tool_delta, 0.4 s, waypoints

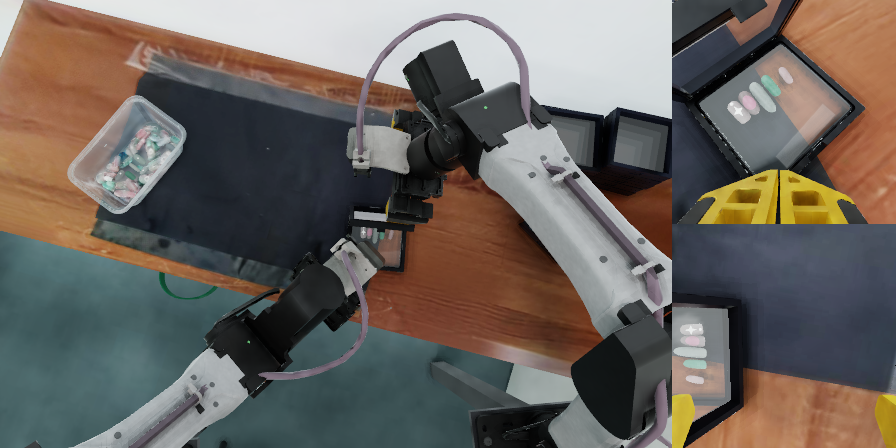R 86 652 191, -33 94 3, 8 -1 100, 94. L 25 699 62, 54 68 50, 68 1 -74, 0. Camera 737, 0 98 18, 100 0 0

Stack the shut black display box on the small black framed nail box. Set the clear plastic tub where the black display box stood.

R504484487497503501500 L533471438505499499515
